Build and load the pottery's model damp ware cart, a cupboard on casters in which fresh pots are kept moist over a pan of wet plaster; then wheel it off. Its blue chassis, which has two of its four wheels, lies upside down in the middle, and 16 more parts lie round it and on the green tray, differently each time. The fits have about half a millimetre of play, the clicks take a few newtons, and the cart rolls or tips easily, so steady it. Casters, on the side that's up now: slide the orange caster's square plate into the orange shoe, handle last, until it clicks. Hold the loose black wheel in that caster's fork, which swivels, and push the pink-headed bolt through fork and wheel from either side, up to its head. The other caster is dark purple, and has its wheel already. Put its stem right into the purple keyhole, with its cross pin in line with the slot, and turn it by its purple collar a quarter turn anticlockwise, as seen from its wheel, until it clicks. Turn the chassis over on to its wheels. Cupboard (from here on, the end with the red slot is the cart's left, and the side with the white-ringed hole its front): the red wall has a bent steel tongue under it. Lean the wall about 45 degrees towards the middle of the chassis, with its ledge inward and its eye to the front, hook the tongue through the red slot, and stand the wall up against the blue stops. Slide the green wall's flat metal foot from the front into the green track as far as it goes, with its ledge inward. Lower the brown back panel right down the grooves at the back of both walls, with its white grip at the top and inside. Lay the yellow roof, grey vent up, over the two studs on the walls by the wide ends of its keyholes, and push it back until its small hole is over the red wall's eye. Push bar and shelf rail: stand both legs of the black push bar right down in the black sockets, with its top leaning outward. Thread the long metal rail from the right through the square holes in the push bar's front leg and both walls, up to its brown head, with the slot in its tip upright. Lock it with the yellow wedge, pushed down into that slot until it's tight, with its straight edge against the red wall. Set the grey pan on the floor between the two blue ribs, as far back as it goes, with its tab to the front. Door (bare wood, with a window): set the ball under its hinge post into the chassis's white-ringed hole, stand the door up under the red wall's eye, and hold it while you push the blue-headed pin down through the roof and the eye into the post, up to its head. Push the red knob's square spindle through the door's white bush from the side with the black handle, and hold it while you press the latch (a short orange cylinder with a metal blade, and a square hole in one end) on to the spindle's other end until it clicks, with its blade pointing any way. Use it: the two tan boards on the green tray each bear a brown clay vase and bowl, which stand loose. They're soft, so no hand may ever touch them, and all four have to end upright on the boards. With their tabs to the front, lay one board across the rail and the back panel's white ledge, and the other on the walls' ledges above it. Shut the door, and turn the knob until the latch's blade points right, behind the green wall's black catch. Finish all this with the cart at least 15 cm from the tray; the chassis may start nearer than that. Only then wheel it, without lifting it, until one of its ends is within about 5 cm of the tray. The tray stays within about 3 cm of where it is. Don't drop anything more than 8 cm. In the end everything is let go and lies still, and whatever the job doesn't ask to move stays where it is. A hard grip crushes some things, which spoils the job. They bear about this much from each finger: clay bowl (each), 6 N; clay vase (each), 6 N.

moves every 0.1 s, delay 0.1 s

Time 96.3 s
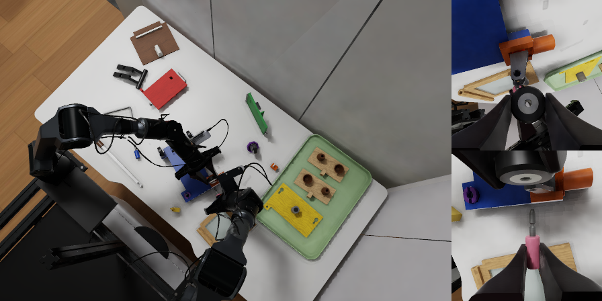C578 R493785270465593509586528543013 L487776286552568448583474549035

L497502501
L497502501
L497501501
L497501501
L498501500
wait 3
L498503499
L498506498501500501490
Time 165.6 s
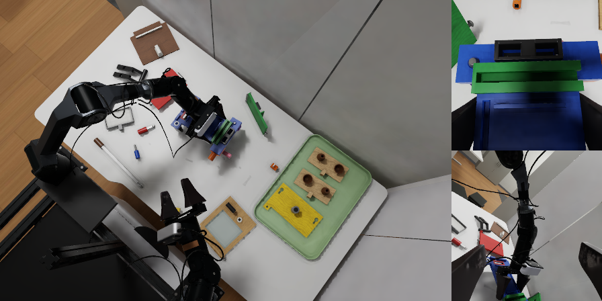C578 R464718273465501594561424523100 L491780327556572459443498418091

L500505503
L500505503
L500505503
L500505503
L499505503
L499504502
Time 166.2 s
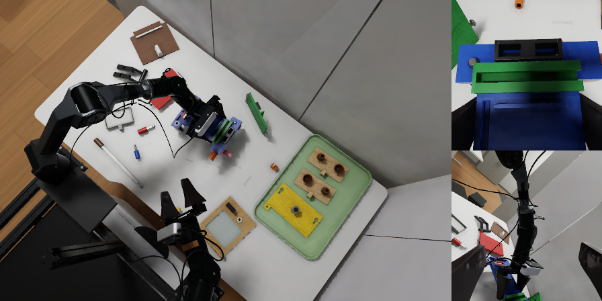C578 R464718273465501594561424523100 L491780327557572460444498417091

L499503501
L499503500
L499503500
L499503500
L499503500
L499503500
L499503500
L499502500
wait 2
L500504499502500502490
L500507498504500504490
L500507499503500504490
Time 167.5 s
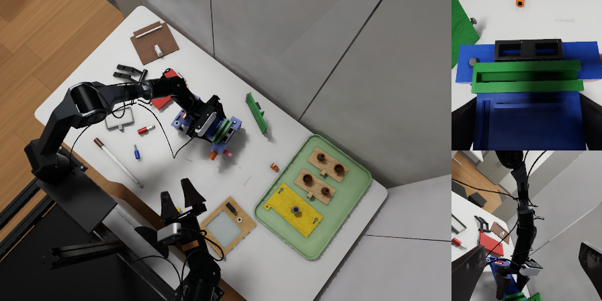C578 R464718273465501594561424523100 L491781328557573462445499417091

L500508498504500505490
L501508497504501505490
L502509498505500505490
L502509498505500506490
